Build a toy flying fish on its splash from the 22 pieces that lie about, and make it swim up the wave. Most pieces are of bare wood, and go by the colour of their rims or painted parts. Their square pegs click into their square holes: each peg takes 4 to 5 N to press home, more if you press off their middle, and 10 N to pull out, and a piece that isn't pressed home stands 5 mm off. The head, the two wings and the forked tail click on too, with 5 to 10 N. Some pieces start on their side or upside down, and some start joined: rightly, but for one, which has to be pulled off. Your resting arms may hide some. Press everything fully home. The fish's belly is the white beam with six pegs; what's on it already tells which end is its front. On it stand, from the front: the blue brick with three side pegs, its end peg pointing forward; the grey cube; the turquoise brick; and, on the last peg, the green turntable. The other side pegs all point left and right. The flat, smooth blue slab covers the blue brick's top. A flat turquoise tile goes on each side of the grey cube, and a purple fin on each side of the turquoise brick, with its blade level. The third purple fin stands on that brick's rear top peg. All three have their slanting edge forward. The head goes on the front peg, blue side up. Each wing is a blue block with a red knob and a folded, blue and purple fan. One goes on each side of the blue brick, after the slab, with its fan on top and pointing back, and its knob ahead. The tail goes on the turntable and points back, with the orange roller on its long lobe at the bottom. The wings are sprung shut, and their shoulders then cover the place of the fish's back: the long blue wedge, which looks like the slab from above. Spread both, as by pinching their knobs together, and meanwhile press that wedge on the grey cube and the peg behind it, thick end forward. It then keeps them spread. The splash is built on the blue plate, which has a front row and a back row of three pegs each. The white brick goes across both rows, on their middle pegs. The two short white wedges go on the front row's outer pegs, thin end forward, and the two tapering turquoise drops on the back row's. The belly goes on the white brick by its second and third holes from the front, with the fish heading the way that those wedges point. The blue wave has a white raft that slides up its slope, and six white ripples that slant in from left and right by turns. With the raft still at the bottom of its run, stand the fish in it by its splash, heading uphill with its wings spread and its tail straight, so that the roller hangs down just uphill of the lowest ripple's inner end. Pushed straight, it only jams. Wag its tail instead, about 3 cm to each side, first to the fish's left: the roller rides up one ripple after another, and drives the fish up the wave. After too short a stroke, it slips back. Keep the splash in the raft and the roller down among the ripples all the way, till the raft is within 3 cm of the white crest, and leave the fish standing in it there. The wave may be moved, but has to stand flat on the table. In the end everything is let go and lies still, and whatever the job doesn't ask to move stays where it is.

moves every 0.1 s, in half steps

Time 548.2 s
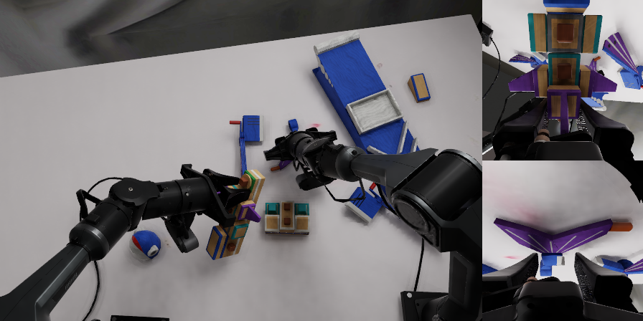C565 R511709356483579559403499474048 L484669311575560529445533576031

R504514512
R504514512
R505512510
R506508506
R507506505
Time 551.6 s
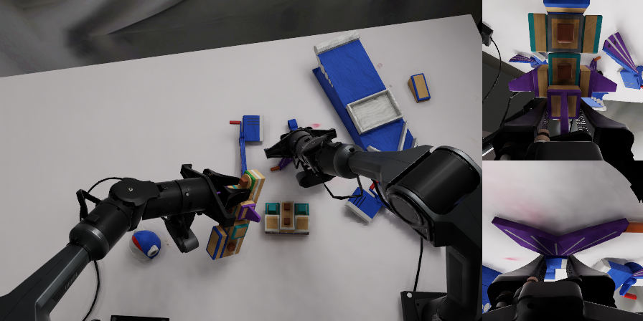C565 R511710358484579559403500474025 L484669311575560529445533576031

R505506498499502497476
R505506498498502499476
R505506498498502499476
R503490497
R501476496
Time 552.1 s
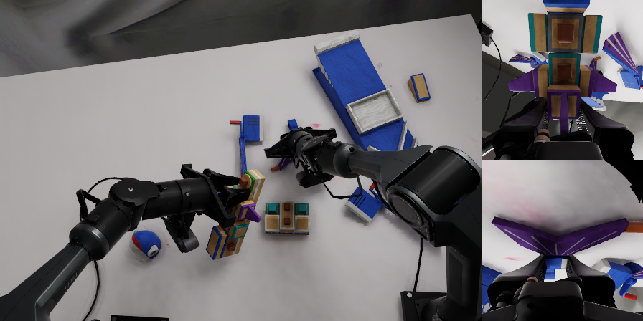C565 R511710358484579559403500474025 L484669311575560529445533576031

R501462496
R501450498
R507440498502506507490
R515440495502512513490
R524432487499524521490
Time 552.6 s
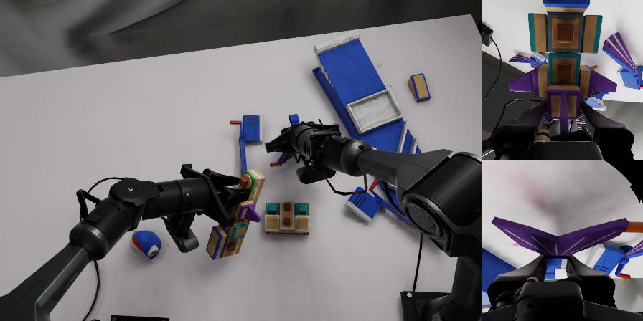C565 R512702357484579559402496478025 L484669311575560529445533576031

R537428479494532528490
R538426475491536531490
R539428473491538531490
R533434471489538530490
R531438473489538530490
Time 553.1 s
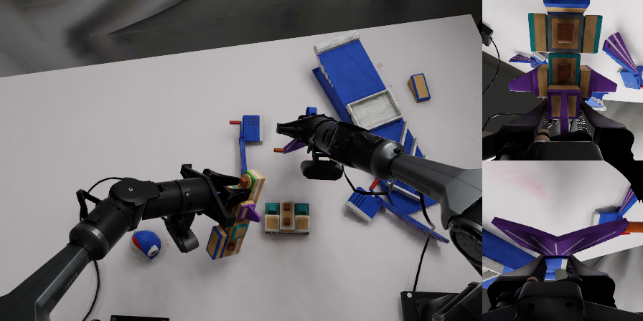C565 R519687353483579559403475505025 L484669311575560529445533576031

R524442473489536532490
R523444472491536533490
R518448472489536532490
R516452472488536534490
R512454472487538536490
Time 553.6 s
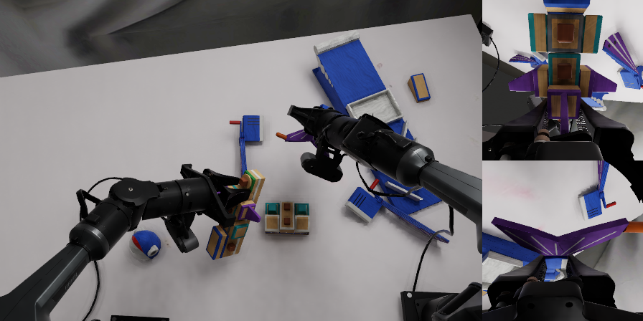C565 R522677349481578559413458527025 L484669311575560529445533576031

R507454473487538536490
R506458472486538535490
R501458473486538535490
R496458475487536536490
R493454478489536538490
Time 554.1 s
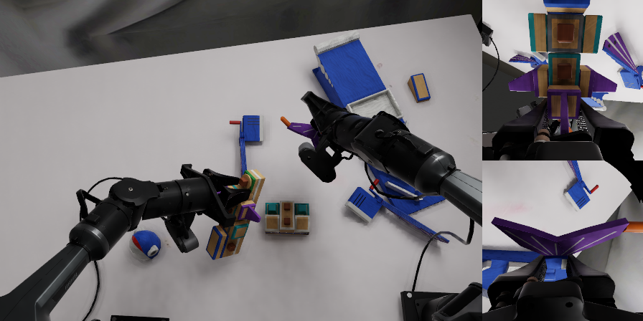C565 R524670344478579557437444554025 L484669311575560529445533576031

R489454477489536538490
R487456476487536538490
R489466483491524526490
R489470483491522525490
R487470483491520525490
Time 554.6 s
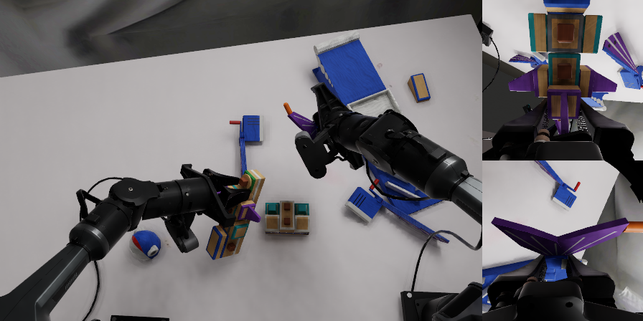C565 R522665341476579556461439569025 L484669311575560529445533576031

R487470483493520525490
R489474488495514520490
R489474490496514518490
R489474488495514520490
R488472487495516521490
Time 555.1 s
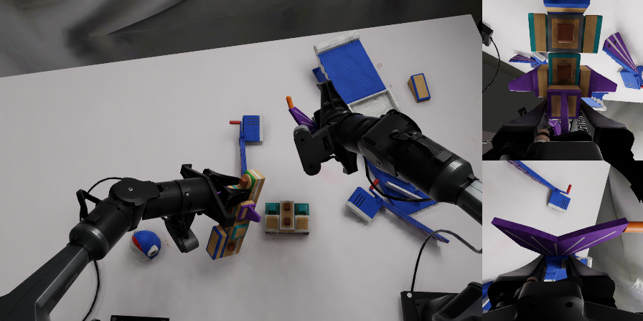C565 R521663339473579555476439576025 L484669311575560529445533576031

R488472487495516521490
R489476490497512516490
R492480493499506510490
R494484494500502506490
R495484496
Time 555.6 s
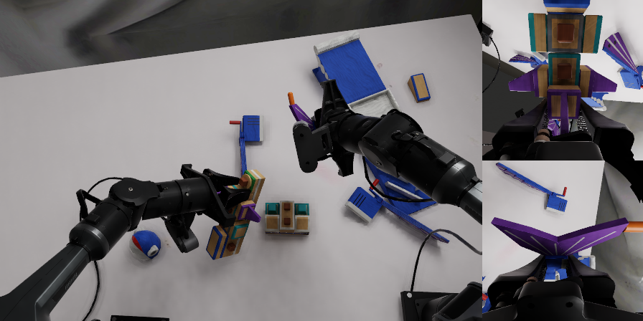C565 R520661338472579554484440579025 L484669311575560529445533576031

R495484496
R495484496
R495484496
R495484496
R495484496
R495484496
R495484496
R494488498
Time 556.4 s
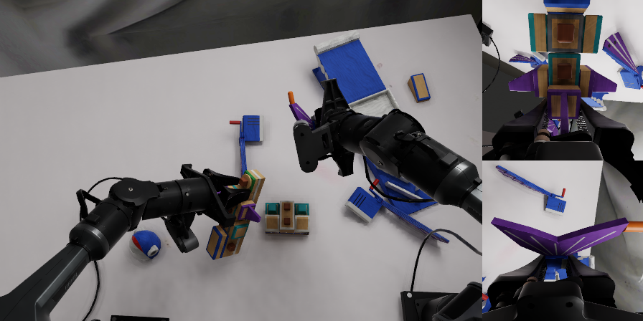C565 R520660338471579555485440578025 L484669311575560529445533576031

R496492499
R498496499
hold
R494490492495510513490
R490482486489522524490
R486476480483530530490
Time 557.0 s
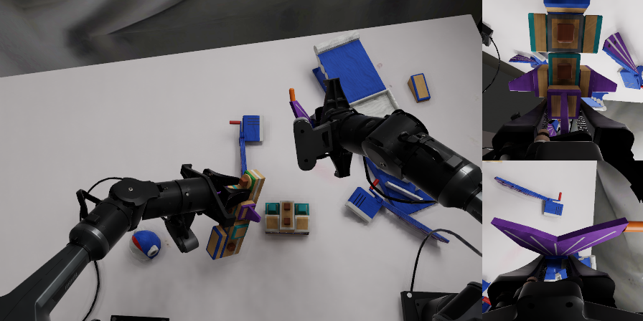C565 R519658337469578555491441580025 L484669311575560529445533576031

R486476480480532533490
R486476480480532533490
R486476480480532533490
R484478479478532533490
R484478479478532533490
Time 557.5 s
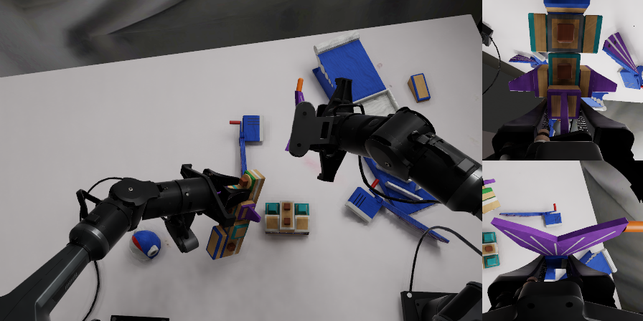C565 R516653332463577552526455586025 L484669311575560529445533576031

R482480479477532534490
R482480479477532534490
R479480480475530534490
R478482479476530532490
R476484479476530532490
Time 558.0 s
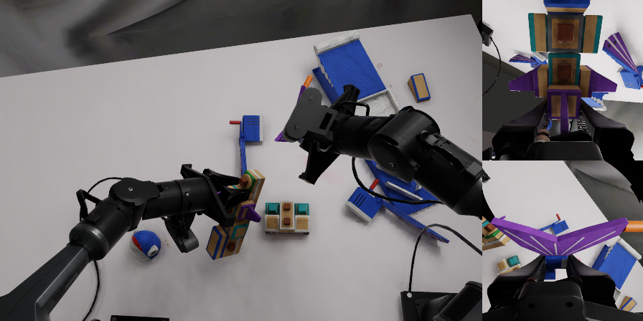C565 R512649328457576548552478582025 L484669311575560529445533576031

R473486480474530533490
R472488482474530533490
R469490481474528533490
R467494480472528531490
R462496482472528531490
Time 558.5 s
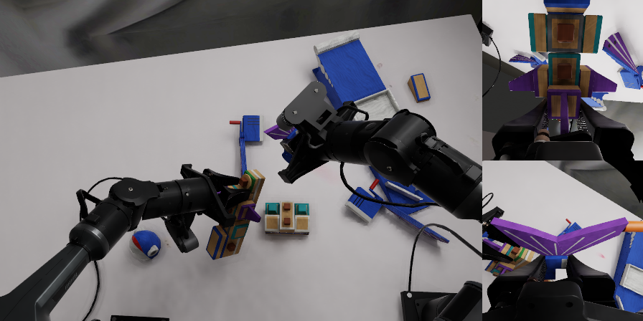C565 R506647324450575544569503572025 L484669311575560529445533576031

R459500484472528532490
R454506486470528532490
R447512488470526532490
R445518489470526530490
R440520490470526530490
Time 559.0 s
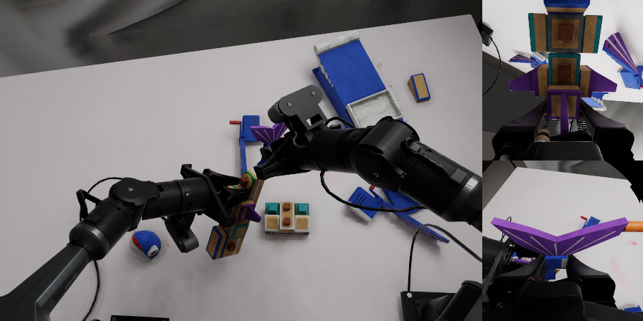C565 R498646320443572540578532554025 L484669311575560529445533576031

R442524490471524528490
R455524495478518520490
R463528498482514515490
R469530498483512513490
R471532498485510512490
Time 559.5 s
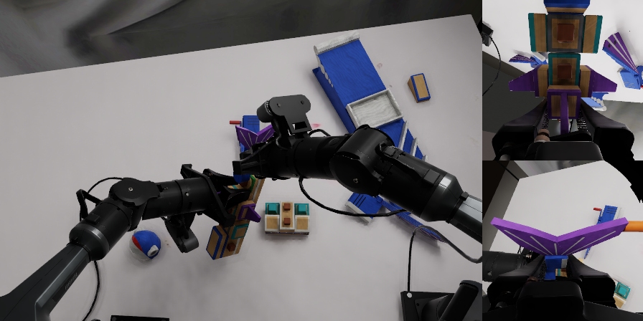C565 R488649318436568536577553536025 L484669311575560529445533576031

R475530500486508510490
R477526500489508507490
R483524500492506506490
R494524504495504502490
R504526508
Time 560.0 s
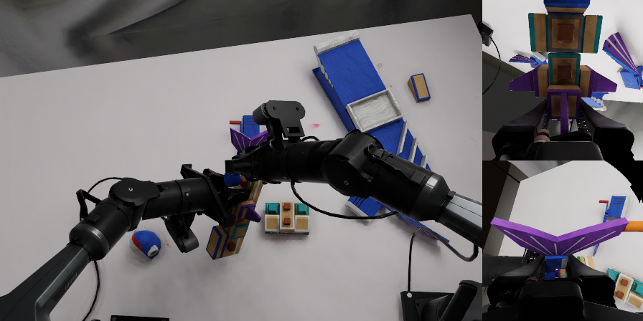C565 R485651317434567535575559529025 L484669311575560529445533576031

R507530509
R507528509499500497490
R506524508
R504520508
R504518506
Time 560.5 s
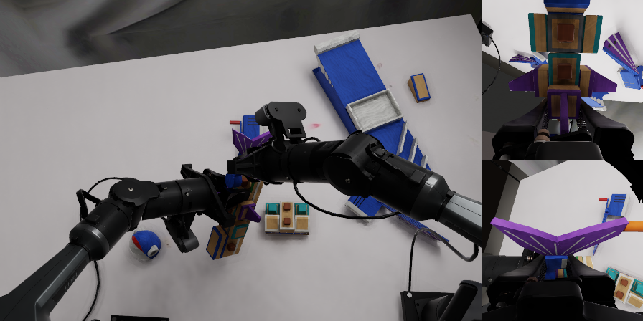C565 R485652317434567534575560529025 L484669311575560529445533576031

R504518506
R502516505
R502514505
R502514505
R502512505
R501512504
R501512504
R501512504
R501512504
R501512504
R501510504
R501508503
R501508503
R501508503
R503508503
R501508503
R501508503
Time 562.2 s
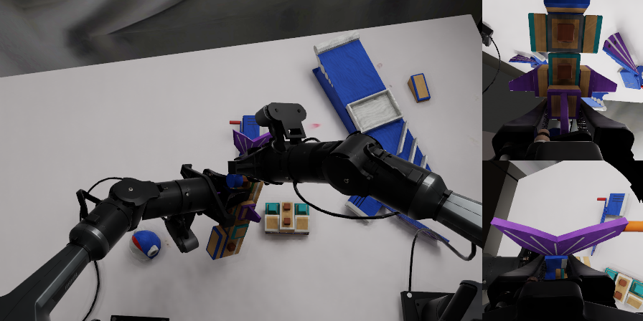C565 R486654317434567534575559529025 L484669311575560528445533576031

R501506503
R501504503
R501504503
R501504503
R501504503
R501504503
R501504503
R501504503
hold
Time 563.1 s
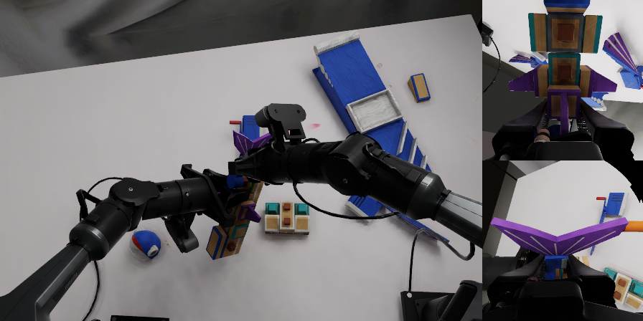C565 R486655318434568534576559529025 L484669311575560528445533576031

hold
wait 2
R507498505499502502490
R510496508
R511496506
R504498499
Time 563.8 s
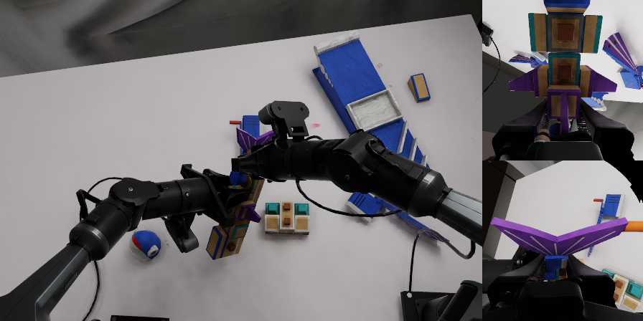C565 R487655319435568534576559528025 L484669311575560528445533576031

R501504492
R498506489
R496504488
R497498490
R498496493
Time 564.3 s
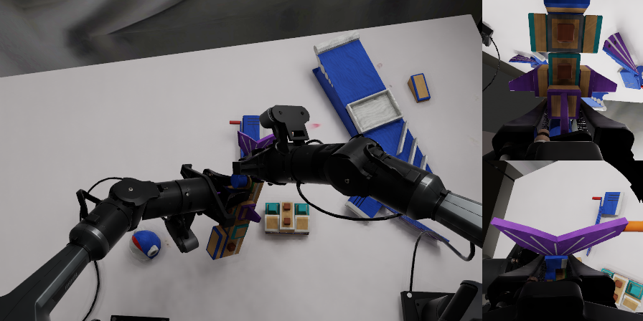C565 R487657319435568535576559528025 L484669311575560528445533576031

R498494493
R498494493
R498494493
R498494493
R498494493
R500494494
R501492496
R501494498
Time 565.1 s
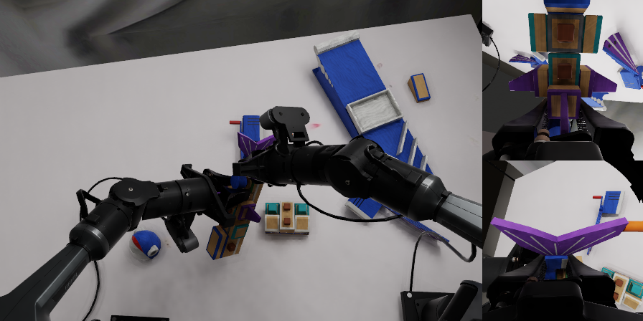C565 R487657318435568534576559527025 L484669311575560528445533576031

R501494498
R499496497
R501496498
R501496498
R500496500
R500496500
R500496500
R500496500
R500496500
R500496500
R501500496497498501490
R501506492
R503508492
R506508496
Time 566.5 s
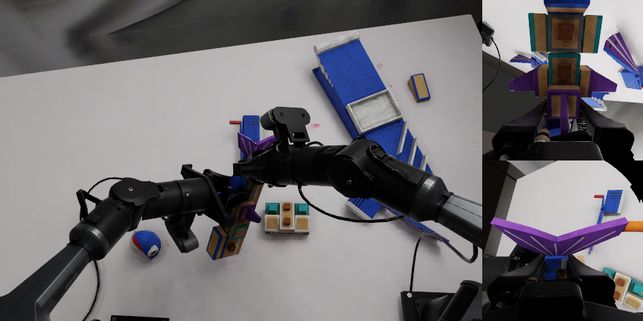C565 R487657318434567534575560527025 L484669311575560528445534576031

R507510498
R509512499
R510514497
R511516500
R509514499
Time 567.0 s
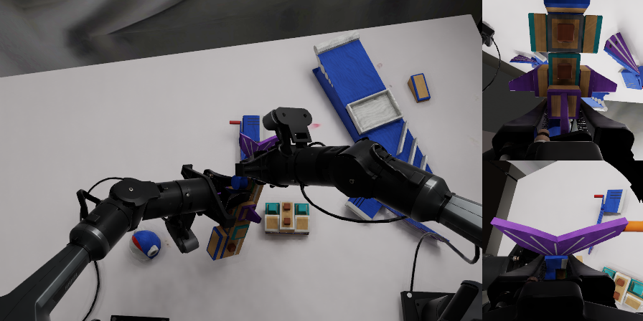C565 R488657318433566534574561527025 L485669310575560528445534577031

R507512498
R505510498
R505510498
R505510498
R505510498
R505510498
R505510498
R505510498
R504510499
R504508499
R504508499
R504508499
R504508499
R504508499
R504508499
R503508499
R498506495
R493504491
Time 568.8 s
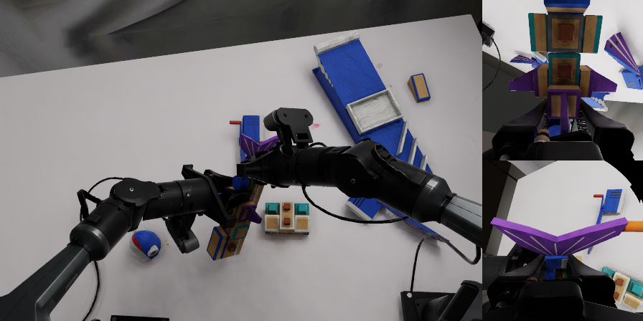C565 R488658317433566534574561527025 L485669310575560528445533577031

R493506491
R496506494
R496506494
R496508494
R498510495
R499512496
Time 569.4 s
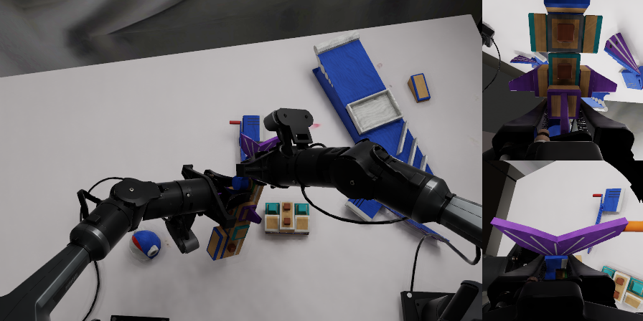C565 R488658317433566534574561526025 L485669310575560528445533577031

R501514496
R501512496
R502512494
R502512494
R502512494
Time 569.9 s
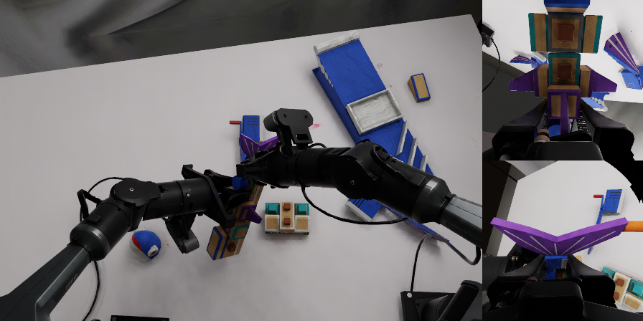C565 R488658317433566534574561527025 L485669310575560528445533577031

R502512494
R502512494
R502512494
R502512494
R502512494
R501512496
R502512494
R502512494
R501510496
R502512494
R502512494
R494506492
R489500490
R491502490
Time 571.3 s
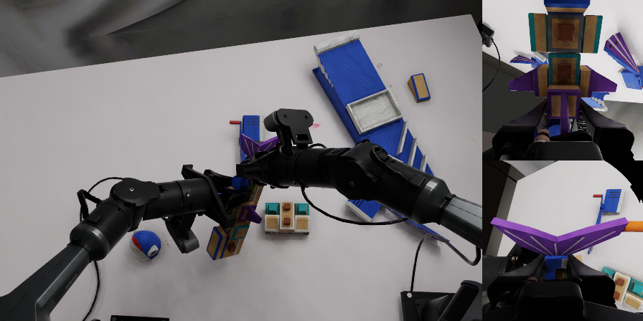C565 R488658317433566534574561527025 L485669310575560528445533577031

R492502493
R492502493
R492502493
R492502493
R492502493
R492502493
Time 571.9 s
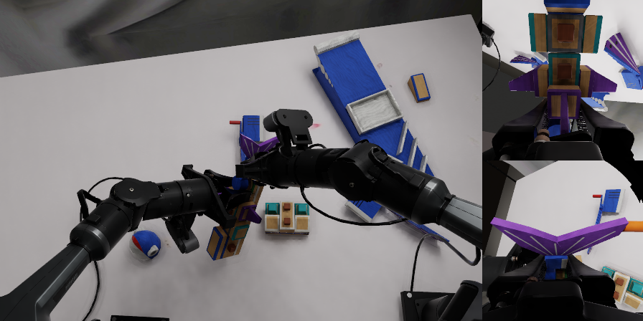C565 R488658317434566535575561527025 L485669310575560528445533577031

R492502493
R492502493
R494500494
R494500494
R496500494
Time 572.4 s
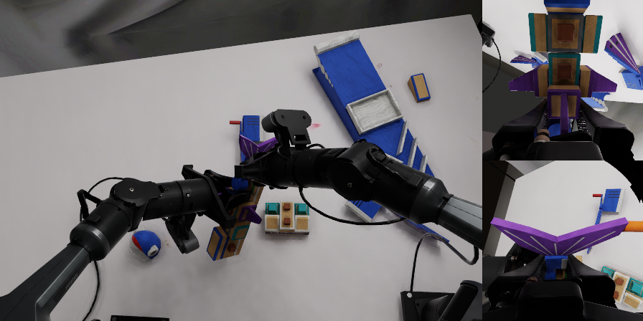C565 R487658317434567534575560527025 L485669310575560528445533577031

R495500496
R493500495
R494500494
R496500494
R496500494
R495498496
R496498494
R490494492
R486492491
R489492494500500500490
R492490497
R494490498
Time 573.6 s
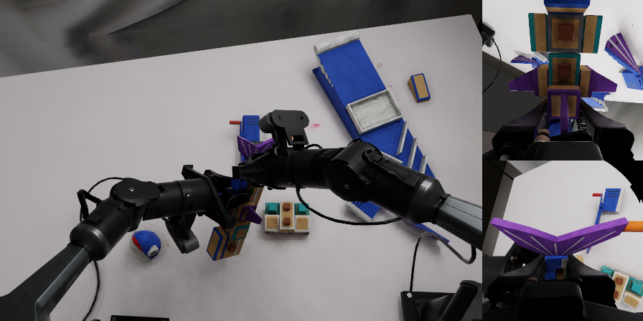C565 R487658317435568534576559527025 L485669310575560528445533577031

R494490498
R494490498
R494490498
R494490498
R494490498
R494490498
R494492498
R496492499
R494492498
R496492499
R496492499
R496492499
R496492499
R496492499
R496492499
R496494499
R496494499
R497498501499502502490
R497502503499504502490
R499502504
R499502504
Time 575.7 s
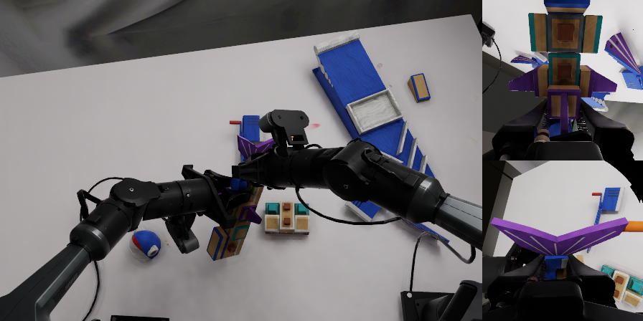C565 R487658317436568534576559526025 L485669310575560528445533577031

R502504505
R504506506
R506508506
R508510507
R508510507
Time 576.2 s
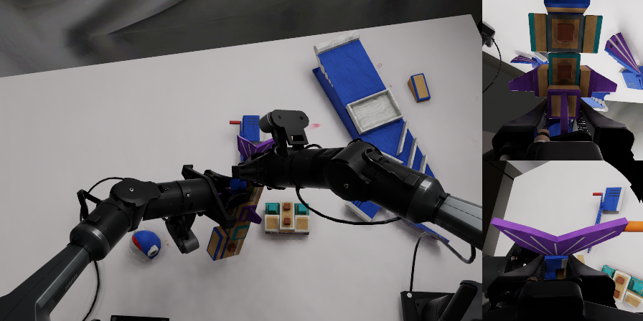C565 R487658317435568534576560526025 L485669310575560528445533577031

R508510507
R510510508
R510508508
R508508507
R509508505
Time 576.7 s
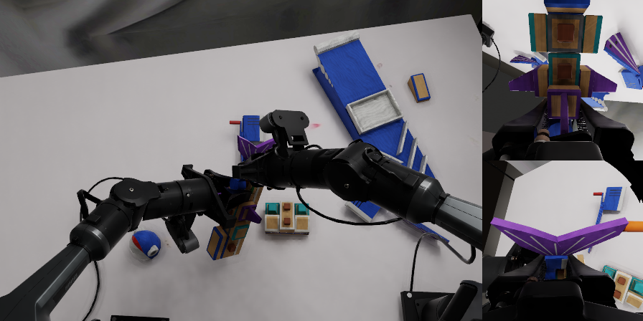C565 R487658317434567534575560526025 L485669310575560528445533577031

R511508506
R508508507
R509508505
R509506505
R510508508
R509508505
R511508506
R504504506
R499502504
R499504504
R498504506
R500506506
R500508506
R501508509
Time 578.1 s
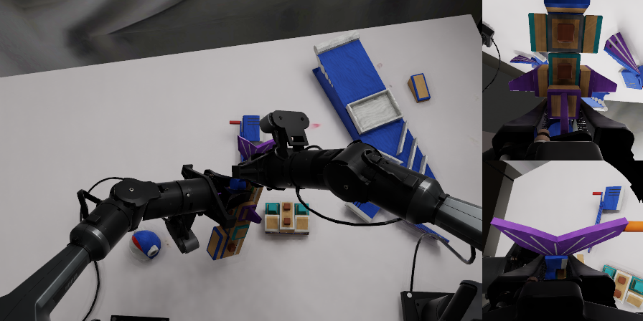C565 R487659317435568534576560525025 L485669310575560528445533577031

R505510510
R506510508
R507510509
R507510509
R507510509
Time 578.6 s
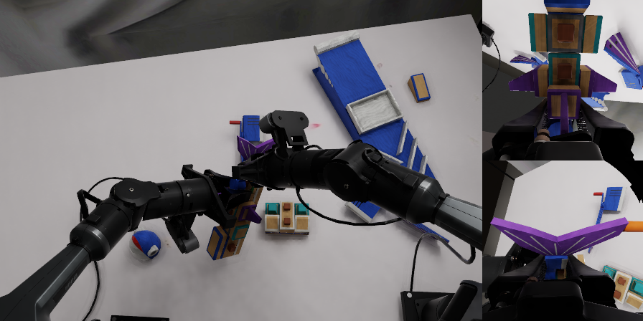C565 R486658317434567534575560526025 L485669310575560528445533577031

R507510509
R507510509
R506508506
R504506506
R504506506
R504506506
R504506506
R504506506
R504506506
R502504505
R502504505
R502504505
R503504503
R503502503
R503502503
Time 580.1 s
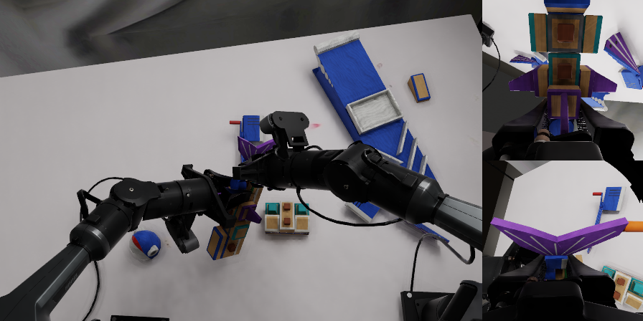C565 R487659317435567534576560526025 L485669310575560528445533577031

R503502503
R503504503
R503502503
R503502503
R503502503
R503502503
R499498504505500504490
R495496502508498507490
R494496504506498506490
R497494503502498505490
R499496504
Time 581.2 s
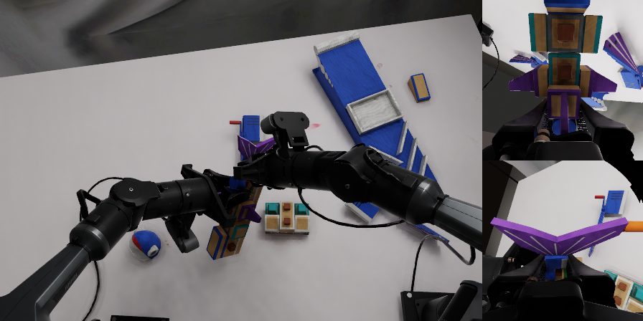C565 R486659318433565535574561529025 L485669311575560528445533576031

R500496506
R502498507
R504500506
R503500503
R504502501
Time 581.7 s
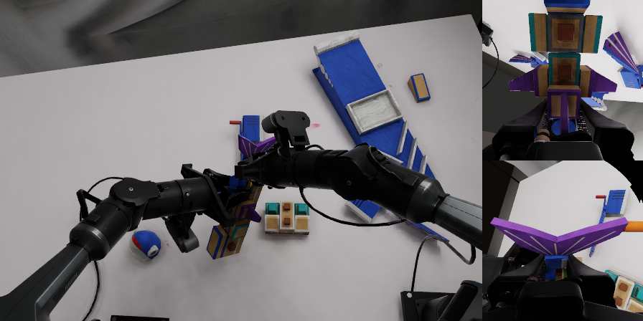C565 R486659318432564535573562529025 L485668311575560529445533576031

R504500501
R504500501
hold
hold
R504500501
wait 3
R498496499504498501490
R495494496507496505490
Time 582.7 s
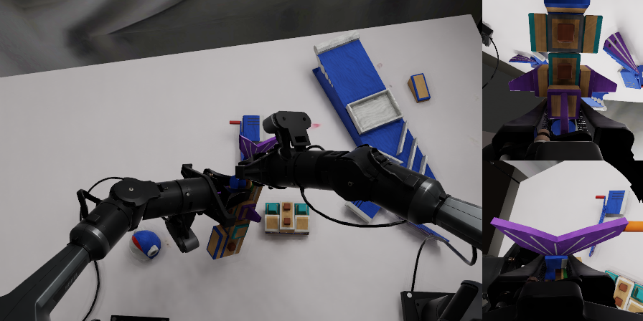C565 R487659318431563535572562529025 L485669311575560529445533576031

R496494499507498505490
R497492503
R498492506
R501492509
R503492510
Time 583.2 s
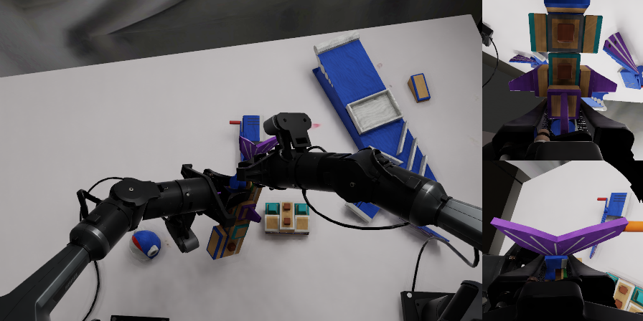C565 R487659318430562536571563531025 L485669311575560528445533576031

R505494510
R504496506
R502498505
R502498505
R501498504
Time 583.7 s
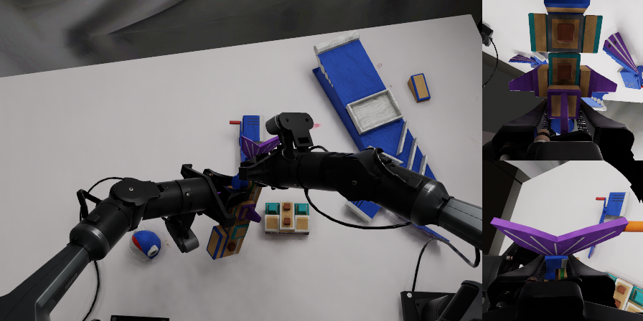C565 R487660318430562536571563531025 L484669311575560529445533576031

R497494503
R497494503
R497494503
R497494503
R497494503
R499494504
R499494504
R499494504
R499494504
R499494504
R499494504
R496492501
R492488499503498503490
R490492499
R489494496
R491500497
R491504497
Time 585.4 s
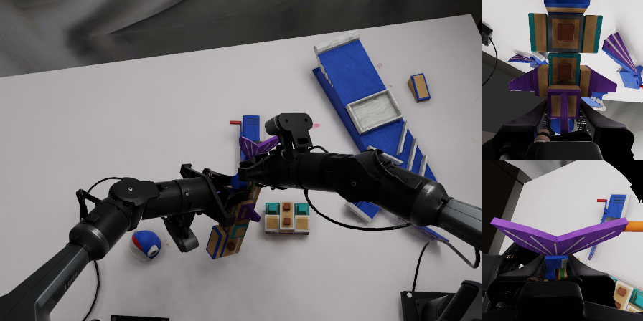C565 R487660319430561537571562533025 L484669311575560529444533576031

R494504498
R496506499
R499502497 L503500497
R501500498 L503500497
hold
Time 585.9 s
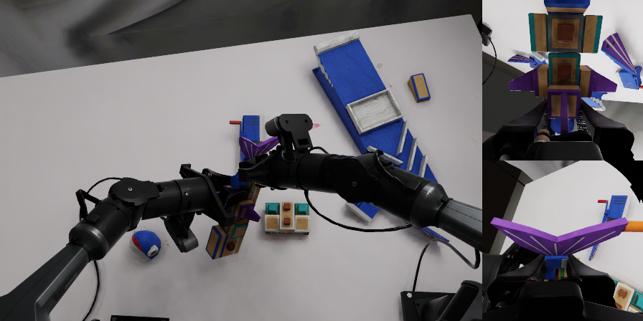C565 R487660319429560537570563533025 L484669311575560529444533576031

L503500497
L503500497
hold
hold
hold
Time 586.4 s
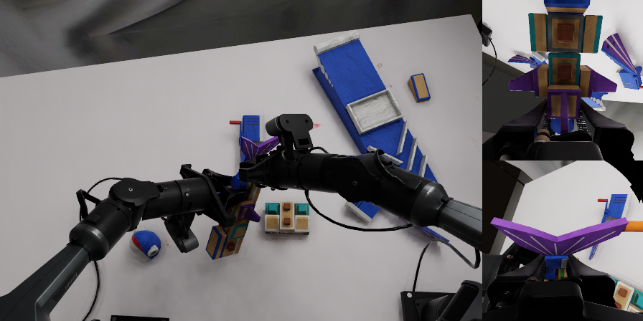C565 R487660318429560536570563533025 L484669311575560529444533576031

hold
hold
hold
R501502503 L500496500
R505506504499500497490 L499496502
R507508505497500497490 L499496502
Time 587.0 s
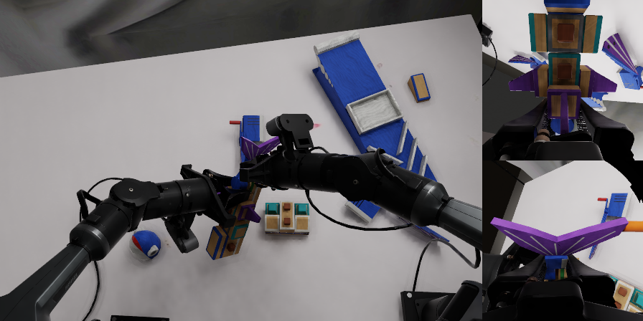C565 R487660318429561535570563532025 L484669311575560529444533576031

R509512505498502495490 L499494502503498499490
R511514506498502493490 L497494503
R512518508498502493490 L496494505
R514520509499500491490 L494492504
R518524510500500489490 L494492504
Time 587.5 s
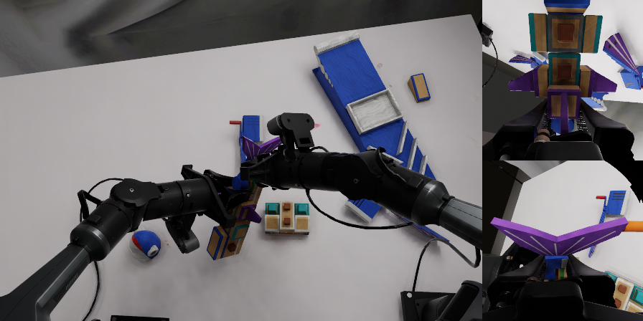C565 R488660318430562535571564530025 L485669311575560529445533576031

R519528511498500489490 L494492506
R521530514498500487490 L492490506
R517528512500500489490 L492490506
R517526512500500489490 L491490507
R517526512501500490490 L491490507
